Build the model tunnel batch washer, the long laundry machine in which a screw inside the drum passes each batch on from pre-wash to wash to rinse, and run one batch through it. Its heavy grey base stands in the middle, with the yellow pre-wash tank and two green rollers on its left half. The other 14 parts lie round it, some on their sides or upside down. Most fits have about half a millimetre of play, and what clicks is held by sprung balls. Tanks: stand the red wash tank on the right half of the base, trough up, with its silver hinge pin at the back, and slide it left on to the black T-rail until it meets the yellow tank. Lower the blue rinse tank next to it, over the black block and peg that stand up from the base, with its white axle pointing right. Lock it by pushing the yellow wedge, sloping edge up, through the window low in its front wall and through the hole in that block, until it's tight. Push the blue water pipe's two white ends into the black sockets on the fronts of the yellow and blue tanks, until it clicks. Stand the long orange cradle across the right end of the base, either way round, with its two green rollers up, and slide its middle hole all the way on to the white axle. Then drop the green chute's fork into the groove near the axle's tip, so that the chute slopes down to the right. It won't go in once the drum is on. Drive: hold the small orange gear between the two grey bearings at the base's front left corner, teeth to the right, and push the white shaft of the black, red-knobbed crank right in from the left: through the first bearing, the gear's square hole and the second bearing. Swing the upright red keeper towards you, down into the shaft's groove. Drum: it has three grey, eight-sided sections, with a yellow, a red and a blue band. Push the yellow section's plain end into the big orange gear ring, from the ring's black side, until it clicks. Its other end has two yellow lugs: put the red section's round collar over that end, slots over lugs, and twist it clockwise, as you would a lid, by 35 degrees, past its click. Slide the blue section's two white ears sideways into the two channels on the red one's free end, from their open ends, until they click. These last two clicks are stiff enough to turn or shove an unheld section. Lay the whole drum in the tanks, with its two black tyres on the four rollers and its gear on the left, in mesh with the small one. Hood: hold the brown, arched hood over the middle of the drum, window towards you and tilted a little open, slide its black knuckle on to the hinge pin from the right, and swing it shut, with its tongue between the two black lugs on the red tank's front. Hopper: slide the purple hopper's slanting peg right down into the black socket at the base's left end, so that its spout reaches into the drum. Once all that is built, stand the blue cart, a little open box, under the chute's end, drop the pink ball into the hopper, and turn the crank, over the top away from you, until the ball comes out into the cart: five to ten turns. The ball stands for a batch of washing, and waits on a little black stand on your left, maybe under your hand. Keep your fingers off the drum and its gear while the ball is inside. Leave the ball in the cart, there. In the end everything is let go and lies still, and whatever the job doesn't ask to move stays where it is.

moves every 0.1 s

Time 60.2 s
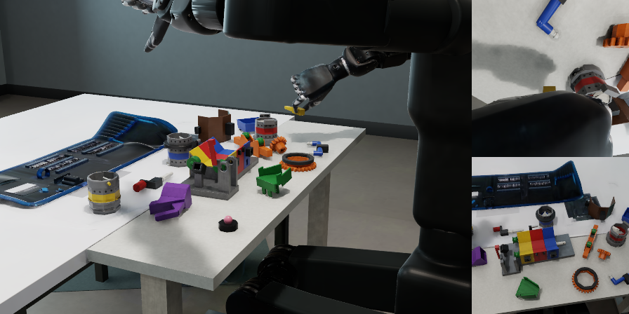C517 R542593646472591531420495441015e638546649 L459528540462575555488438577086e509511443

R497480446502483502490
R494486440500483502490
R493495439499484501490
R491500436498484501490
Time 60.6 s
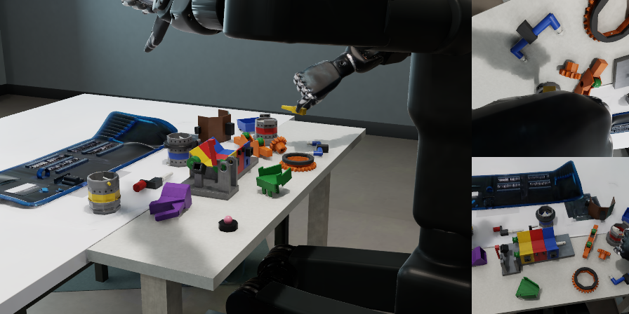C517 R540588624464590524434494425015e634545649 L459528540462575555488438577086e509511443

R490505436497484500490e469507497
R490508434497484498490e464506495
R486509438498485499490
R483510439498486500490
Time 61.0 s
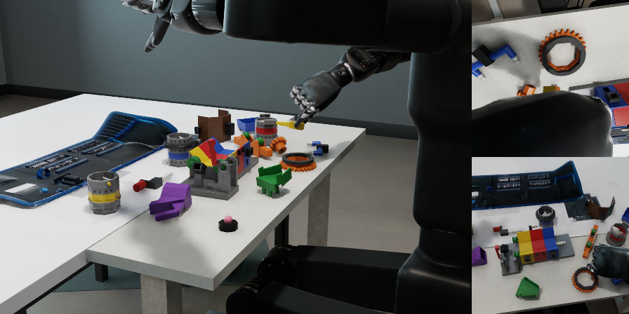C517 R537592600462591514450492414015e621549646 L459528540462575555488438577086e509511443

R482517440499487498490
R481522440500488497490e449515478
R476527449502492497490e449512476
R472529459504495497490
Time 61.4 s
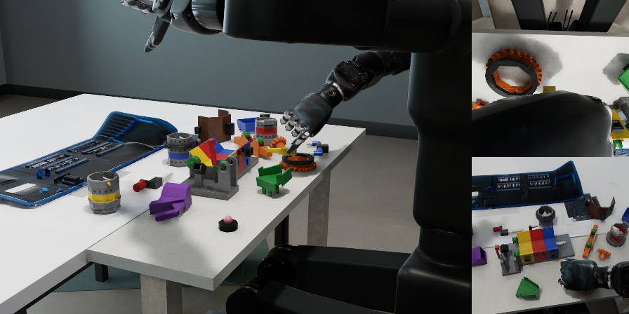C517 R530603581465593511461496408015e605555639 L459528540462575555488438577086e509511443

R471521478503498498490
R473513491
R483505499
R493501500e491494499
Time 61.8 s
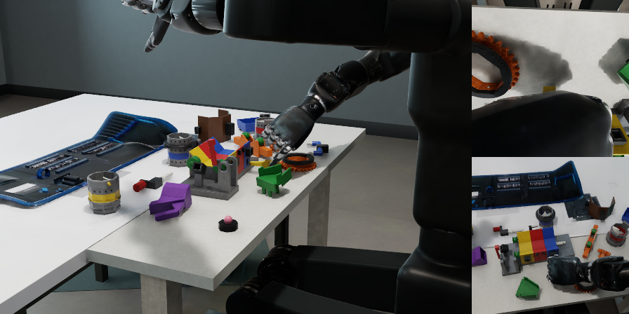C517 R522608579467593513461499408015e597557634 L459528540462575555488438577086e509511443

R499499497e495494500
R499498498
hold
hold
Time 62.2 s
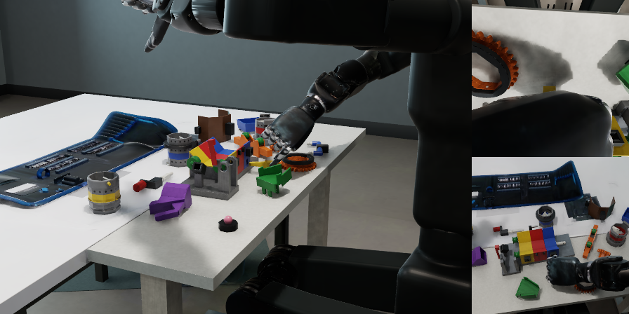C517 R522608579467593513462499408015e596556634 L459528540462575555488438577086e509511443

hold
R499499501
R498498503500501500490
R498498503
R497498503
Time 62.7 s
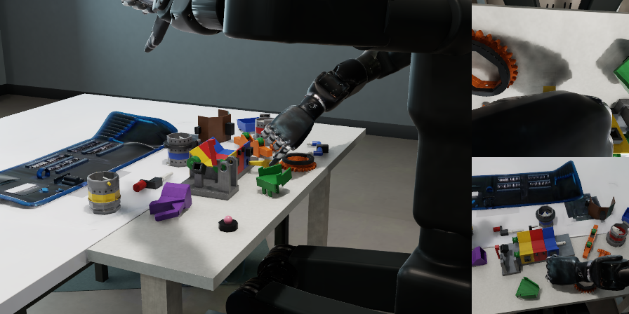C517 R521608579467593513462499408015e595556634 L459528540462575555488438577086e509511443

R497499502e494490502
R497500502e494490502
R496499503
R496499502
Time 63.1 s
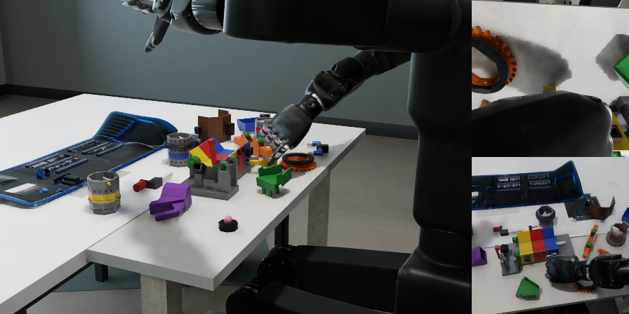C517 R520607579467593513461499408015e594553634 L459528540462575555488438577086e509511443

R495500502
R494500502
R495500502
R497500502
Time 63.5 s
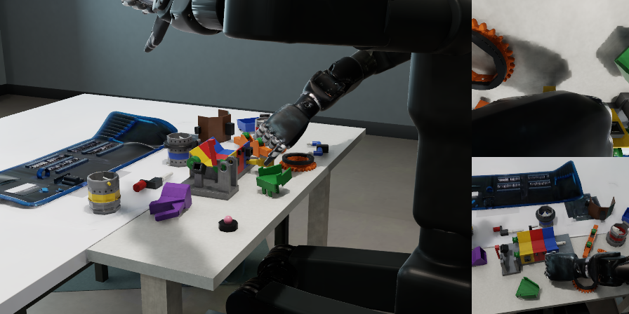C517 R518607579466593513461498408015e593553634 L459528540462575555488438577086e509511443

R499500501
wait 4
R500501502
R502502503
R500501502
R498500501500499501490
R497500501
R497500501
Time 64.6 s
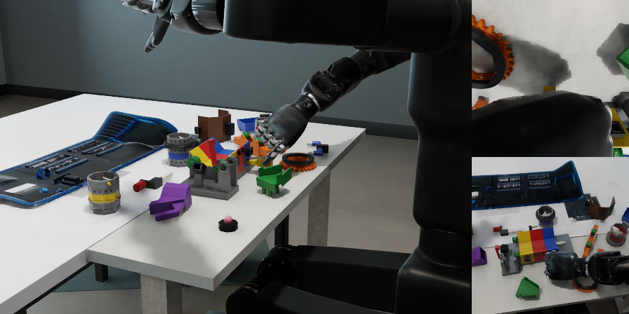C517 R518607580466593512462498408015e592553634 L459528540462575555488438577086e509511443

R496500502e495493500
R494501503e494493500
R496501503
R498501501
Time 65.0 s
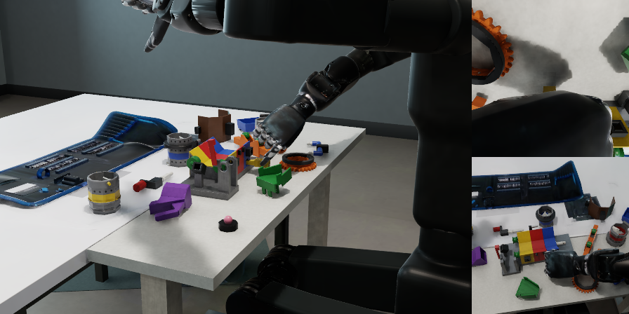C517 R516608580466593513462499407015e591551634 L459528540462575555488438577086e509511443

hold
hold
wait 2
R497500502
R495499503
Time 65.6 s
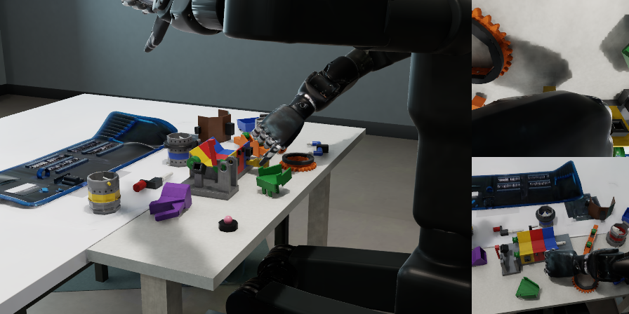C517 R516608580466593512462498407015e591551634 L459528540462575555488438577086e509511443

R493499503
R495499502
R494498502
R493498503
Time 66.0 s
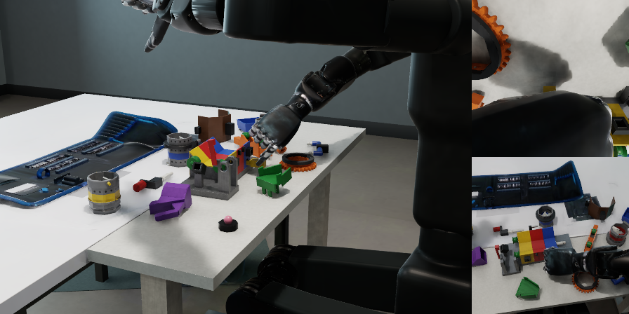C517 R514608581466593512462498407015e589550633 L459528540462575555488438577086e509511443

R493498503
R496498502
R497498502e497494501
R497498502e497494500
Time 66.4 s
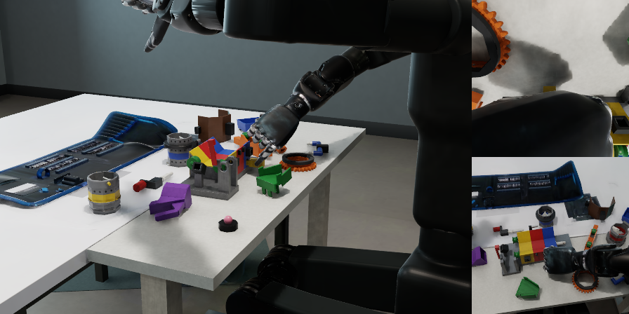C517 R513608581466593512463499407015e589549633 L459528540462575555488438577086e509511443

R497498502
R497498502
R497498502
R497498502
R498498502
R497498501
R497498501
R498498502
R498498502
R498498501
R498498501
R498499501
R498499501
R498499501
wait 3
R499499500500500501530
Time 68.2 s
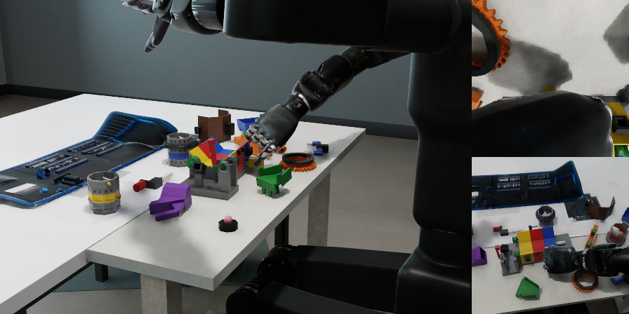C517 R513608582466593512462499407016e588549633 L459528540462575555488438577086e509511443

R499499500500501501530
R500499499500500500518
R510507494500497497505
R509508496500498497500
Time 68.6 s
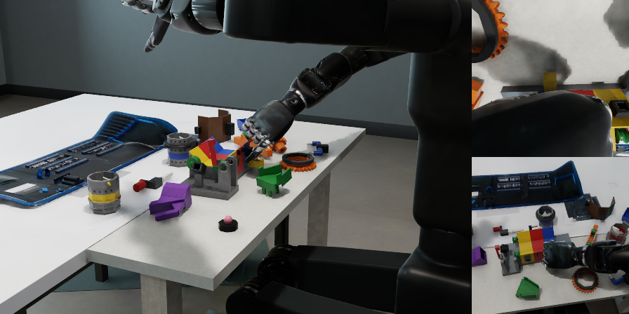C517 R510605583463592514461498408034e588548633 L459528540462575555488438577086e509511443

R506505497
R504503498
R503502498
R502501499
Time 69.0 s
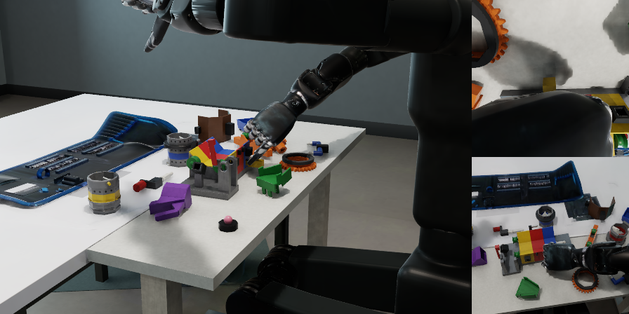C517 R511606582464592513461498408034e588548633 L459528540462575555488438577086e509511443

hold
hold
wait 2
R506483499500499501500
R512465498
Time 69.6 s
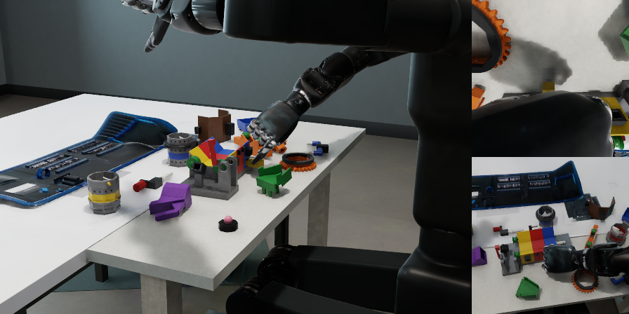C517 R513605581465593512462498408034e588548634 L459528540462575555488438577086e509511443

R527460514502491503493
R537461530504483504493
R544474549506485500500
R544482557506488497500e541446530
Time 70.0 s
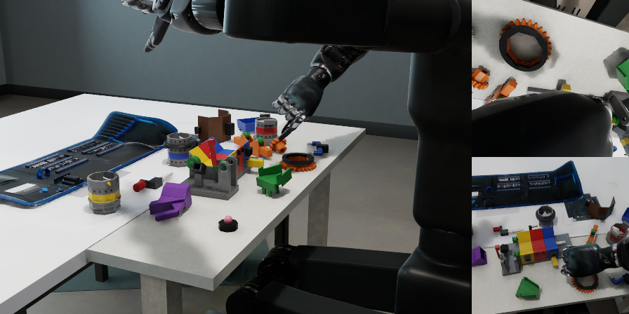C517 R530592589464593506483500401033e601533645 L459528540462575555488438577086e509511443

R543488559504492494500e539448523
R541491562504495492500
R539497561503498491500
R540503561502500489500
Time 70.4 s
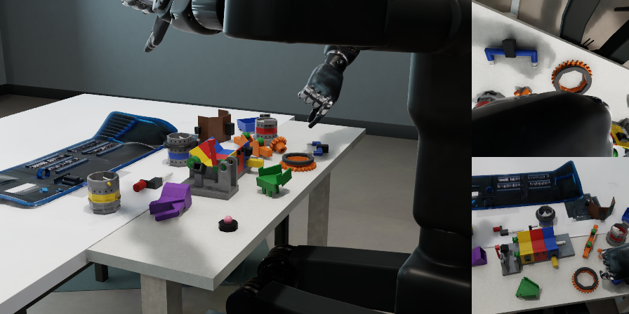C517 R546591606473596504494502400033e613520652 L459528540462575555488438577086e509511443

R536515554502501487500e509472502
R530522550503501487500
R513528530503501492500
R501535514502501496500
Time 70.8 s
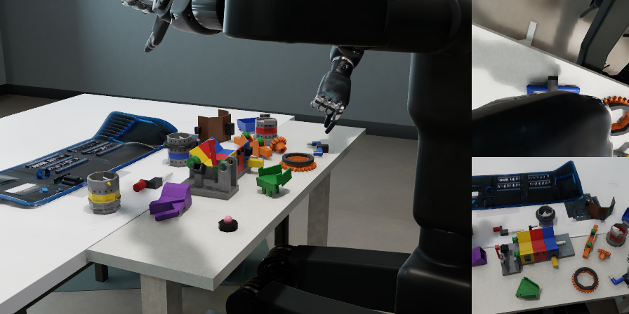C517 R558600625490599507493506400033e614514652 L459528540462575555488438577086e509511443

R498524501e483510496
R501512496e489502497
R498501499
R494496499
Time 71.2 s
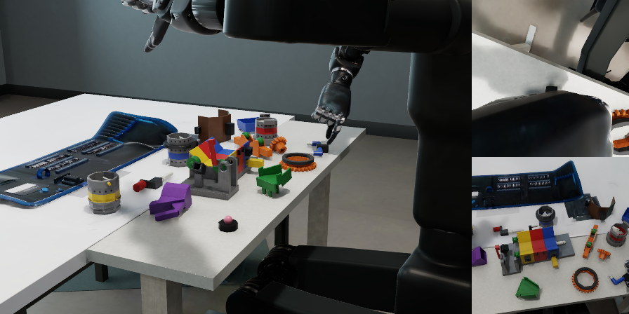C517 R560606624493600506493506400033e611517651 L459528540462575555488438577086e509511443

R496498500
R496498500
R497499499
R498499500
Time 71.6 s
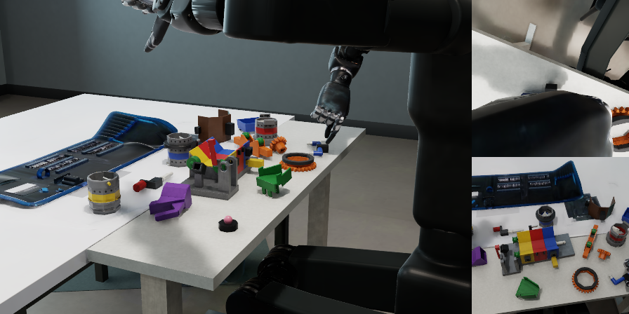C517 R559606624492600506494506400033e610516651 L459528540462575555488438577086e509511443

hold
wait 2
R498505501
R498509502501500501500
R498511501
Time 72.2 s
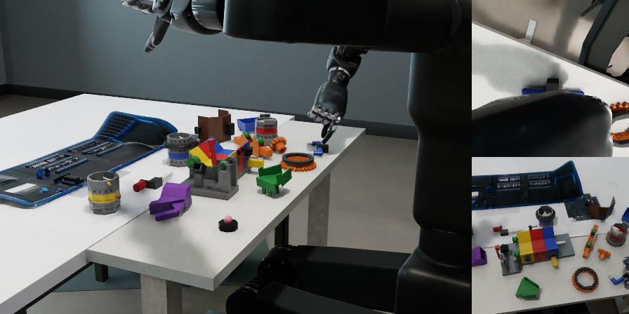C517 R557606625490599507493506400033e610517651 L459528540462575555488438577086e509511443

R501511501e486499496
R501508501e484494495
R501507500
R496504500
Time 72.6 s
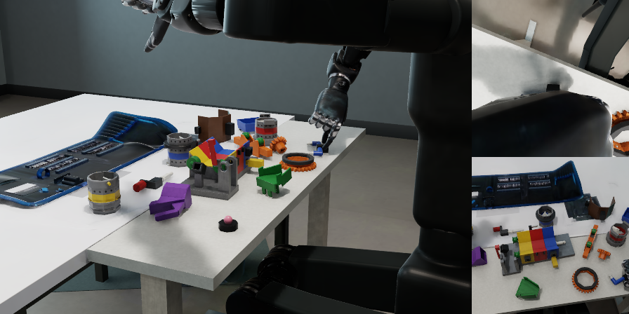C517 R558610625491599507493506400033e606517650 L459528540462575555488438577086e509511443

R500508500
R501507500e489499496
R502505500e490497496
R502502500
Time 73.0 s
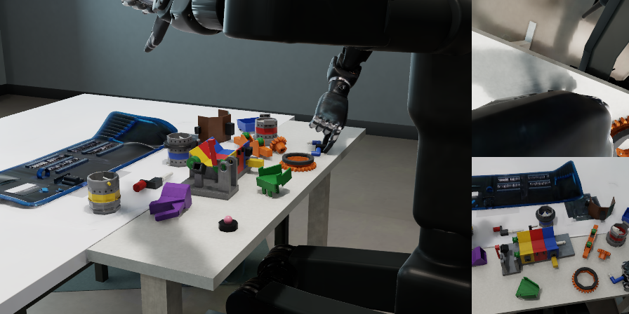C517 R558612625491599507493506400033e603517648 L459528540462575555488438577086e509511443

R499499499500499500470
R500500500500500500470
R500501500500500500487
R500501500500500500487
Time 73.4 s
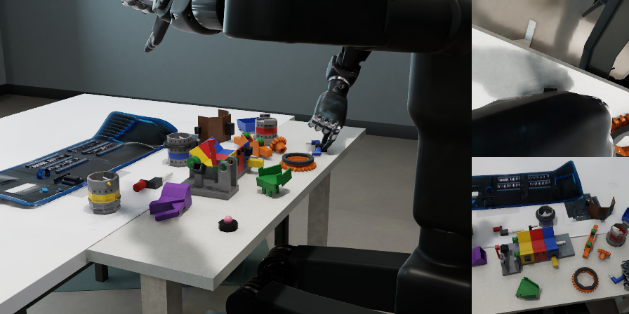C517 R557612625491599507494506400017e603516648 L459528540462575555488438577086e509511443

R501500500500500500487
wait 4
R501484501
R501467502
R495449495497502505490
R490441487495504509490
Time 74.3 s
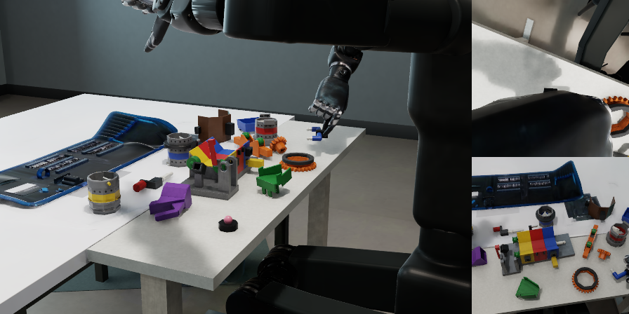C517 R557599622488599503492502400017e606509649 L459528540462575555488438577086e509511443

R486449472493504509490e510467499
R483459461492504507490e499475495
R484476458495502503490
R485487460497501500490
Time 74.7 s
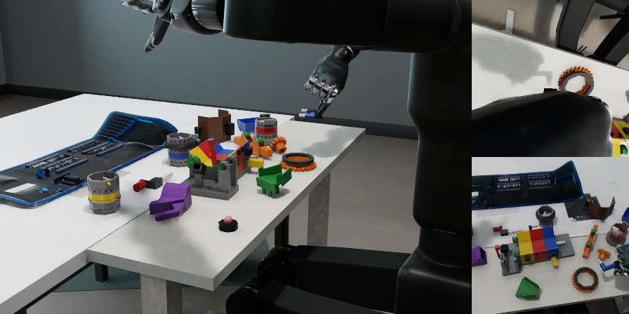C517 R551586609481598496485493401017e607500648 L459528540462575555488438577086e509511443

R486492462497501499490
R490495471
R490498471498499499490
R487501468499501497490
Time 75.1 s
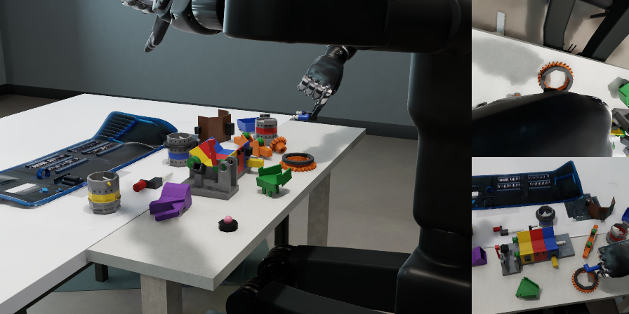C517 R546585598483598494482490402017e600500646 L459528540462575555488438577086e509511443

R485501461499501497490
R490500470
R490503471501499498490
R485506470502501497490
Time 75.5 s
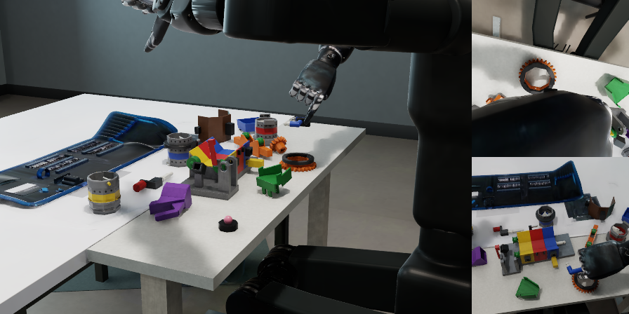C517 R540586588486599495478492403017e591502641 L459528540462575555488438577086e509511443

R483507462502500496490
R489505471501499497490
R488508473502500498490e477511485
R482513474504504498490
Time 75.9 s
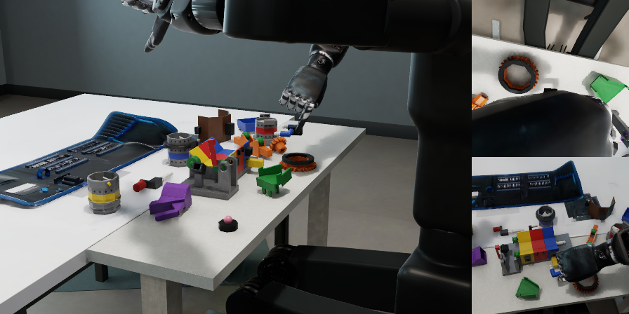C517 R536588579489599498476496403017e582504636 L459528540462575555488438577086e509511443

R479516468503504497490
R489513474502501497490
R487514480502501499490
R484516486503503499490
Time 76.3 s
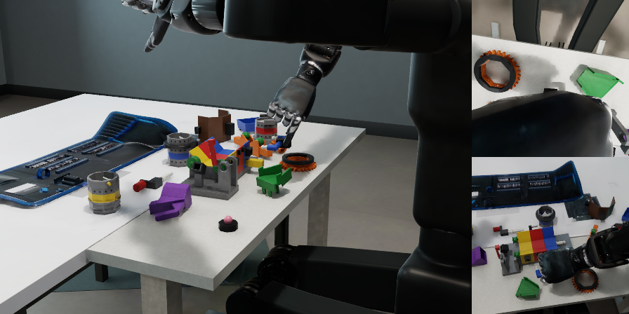C517 R528593570492600503470501405017e573509627 L459528540462575555488438577086e509511443

R484517487503503499490
R489514487502502499490
R492510491
R492507495500501500490
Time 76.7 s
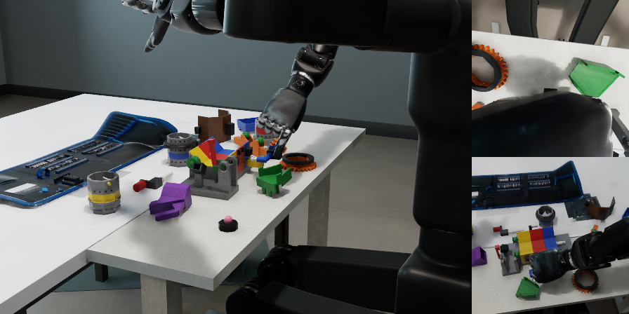C517 R523598567492600506467504406017e568513622 L459528540462575555488438577086e509511443

R492505499
R493504500
R494504500500500499490
R494504500
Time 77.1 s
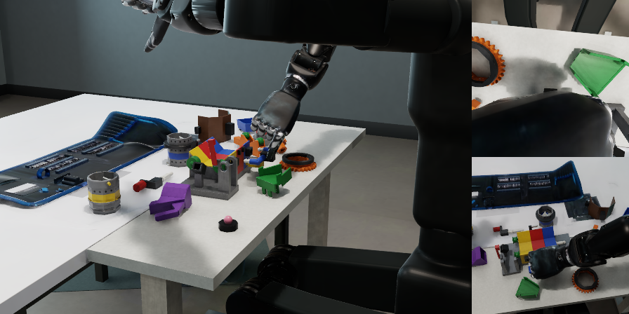C517 R519600568492599507465504406017e567514621 L459528540462575555488438577086e509511443

R494503499
R495503499500500500490
R498502498
R500501498
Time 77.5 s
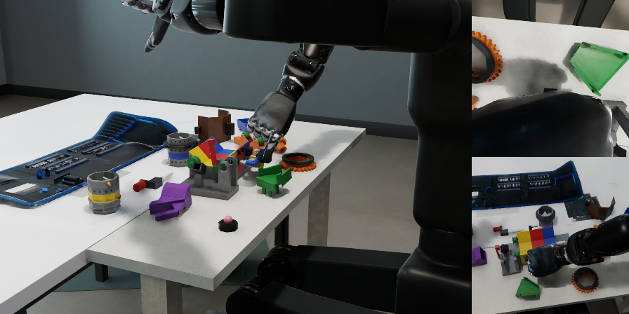C517 R518600568492599508465505406017e566515620 L459528540462575555488438577086e509511443

hold
hold
hold
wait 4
R499501500
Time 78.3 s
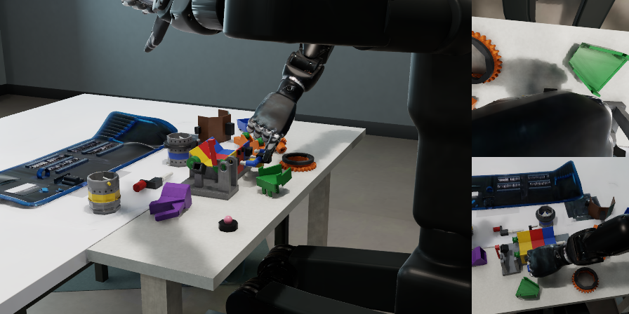C517 R518600568492599508465504406017e566515620 L459528540462575555488438577086e509511443

R498503501500499501490
R497501502
R497499502
R496498502
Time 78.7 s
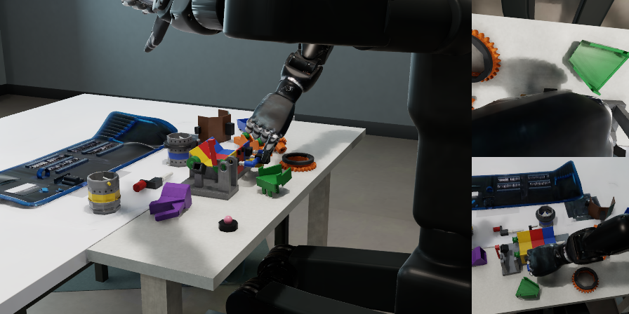C517 R517601568492599507466504406017e566516620 L459528540462575555488438577086e509511443

R496499501
R497499501
R497499501
R496500501
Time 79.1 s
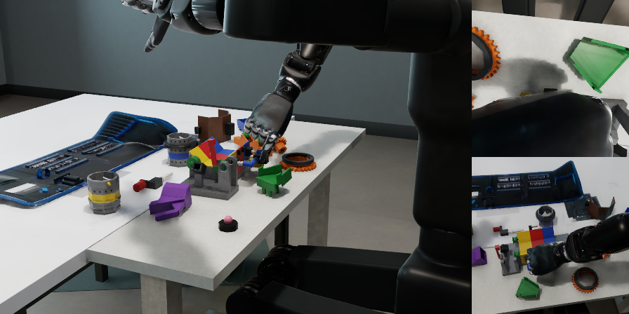C517 R516601569492599507466504406017e566516620 L459528540462575555488438577086e509511443

R494501501
R496501501
R498501501
R498500501
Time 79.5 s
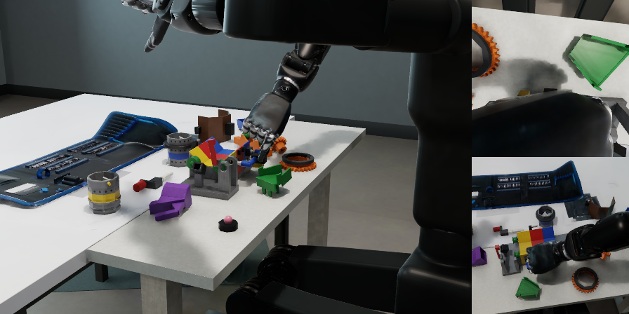C517 R515601569492599507467504406017e566516619 L459528540462575555488438577086e509511443

R498500501
R498500501
R498500501
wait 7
R502501501
R505502502501501501490
R504501501
R501500501500500500490
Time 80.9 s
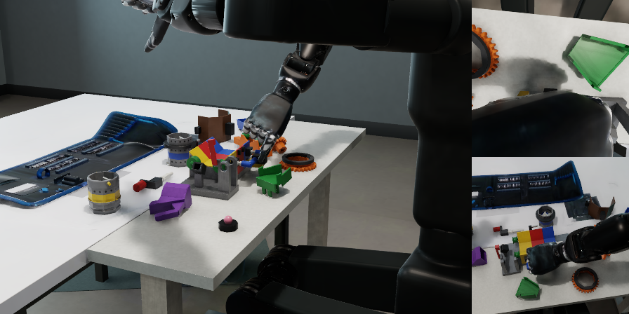C517 R515601569491599507466504406017e566516619 L459528540462575555488438577086e509511443

R501500500
hold
R501500501
R500500501
R499499500
R498498500499500501490
R497497501
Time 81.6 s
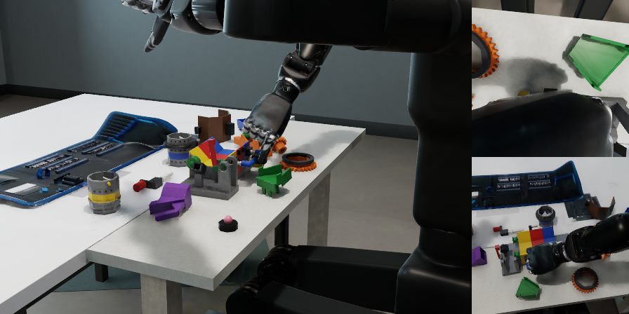C517 R515601569491599507466504406017e566516619 L459528540462575555488438577086e509511443

R497496502
R498498504
R500501505500500500490
R500502503
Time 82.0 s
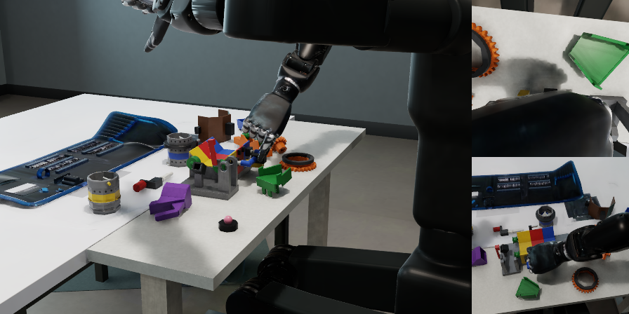C517 R515601569491599506466503406017e566516620 L459528540462575555488438577086e509511443

R500503501
R499502500
R498501499
R498499498
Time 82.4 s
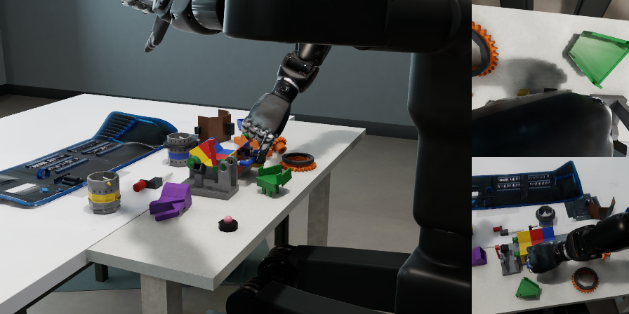C517 R514601569491599506466503406017e566516620 L459528540462575555488438577086e509511443

R497497498
R497497500
R497497501
R498500502
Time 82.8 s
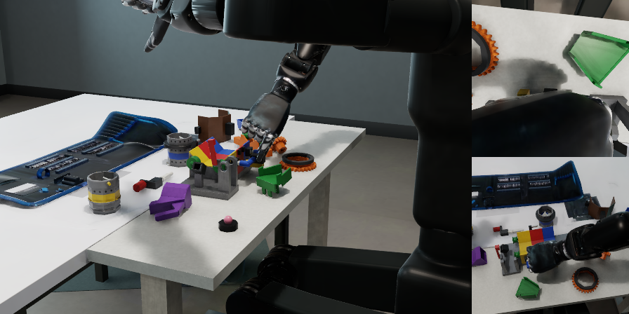C517 R514601569492599506466503406017e566516620 L459528540462575555488438577086e509511443

R500502503
R499502502
R498502501
R498502501
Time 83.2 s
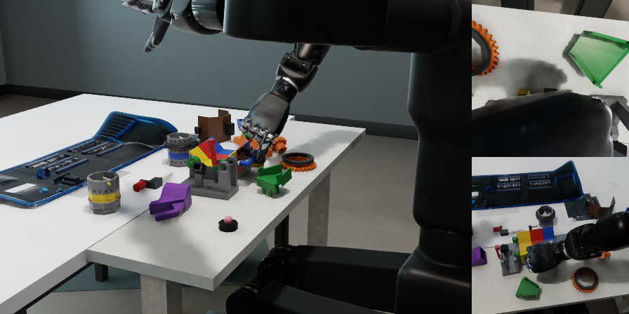C517 R514601569492599506466503406017e566516619 L459528540462575555488438577086e509511443

R498501501
R498501501
R498501501
hold
R498500501
R498500501
R498500501
R498500500
R498500501
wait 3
R495500501500502501490
R493500502500504501490
R492500502500504501490
